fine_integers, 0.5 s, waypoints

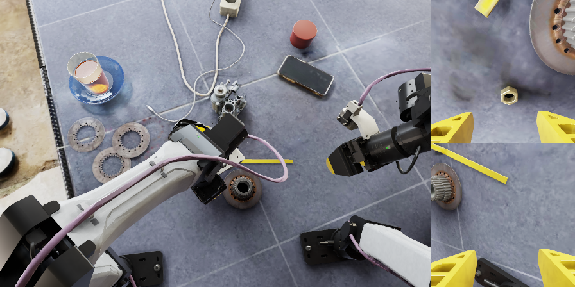R 170 -246 111, 0 46 -89, 25 -86 -45, 49. L 177 51 45, 0 1 -100, -85 -52 -1, 51. Camera 59 34 694, 30 -4 -95, -12 -99 0
17033,-24637,11131,-26387,-3411,-776,4940,17749,5096,4543,-27309,15322,28,5077

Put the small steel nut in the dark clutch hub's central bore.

17035,-24658,11132,-26385,-3410,-777,4856,17518,4901,1806,-27278,15459,-149,3418
